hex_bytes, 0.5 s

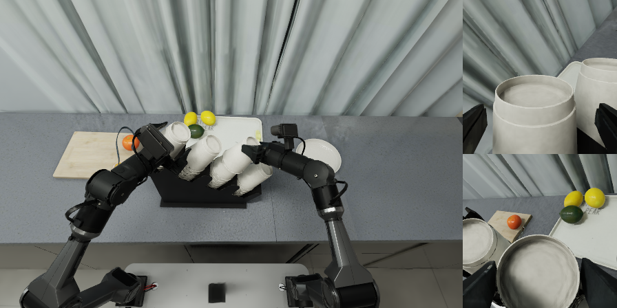R 80 579 418, -67 40 63, 73 48 48, 62. L -137 519 397, 43 32 84, 67 51 -54, 85. Camera 883, 2 83 56, 100 -3 0

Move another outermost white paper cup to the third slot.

68C7DE95280F7FC7ED8337ED8098688057FB80835E
